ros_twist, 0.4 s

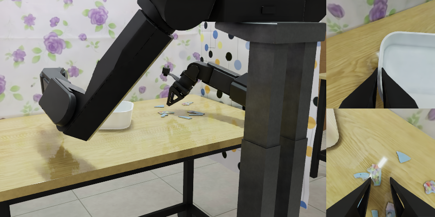R 522 -119 45, 45 37 -81, 65 -76 1, 44. L 561 308 62, 56 -27 -78, -43 -90 0, 8. Camera -642 637 381, 82 -51 -25, -52 -85 0

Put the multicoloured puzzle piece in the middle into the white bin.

right_twist: {linear: {x: -0.001, y: 0.004, z: -0.003}, angular: {x: -0.02, y: 0.01, z: -0.01}}
right_gripper: {position: 0.045}
left_twist: {linear: {x: 0.000, y: 0.000, z: 0.000}, angular: {x: 0.00, y: 0.00, z: 0.00}}
left_gripper: {position: 0.003}
